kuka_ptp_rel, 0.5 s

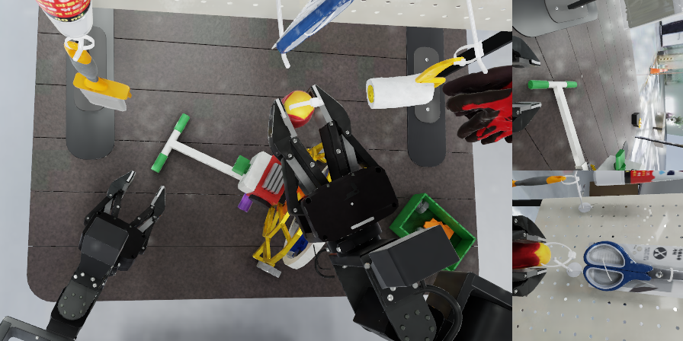R joints -33 -18 53 -107 -40 25 -38, 559 81 390, 92 40 -5, 40 -92 4, 30. L joints -11 39 -45 -72 40 -7 -4, 511 227 52, 80 -42 -43, -46 -89 -1, 41. Camera 446 212 856, 12 -19 -98, -1 -98 19

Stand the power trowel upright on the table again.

R: PTP_REL {A1 -0.13, A2 5.76, A3 2.66, A4 9.27, A5 3.79, A6 -4.26, A7 -4.75}
R: GRIP(9.8)
L: GRIP(41.6)
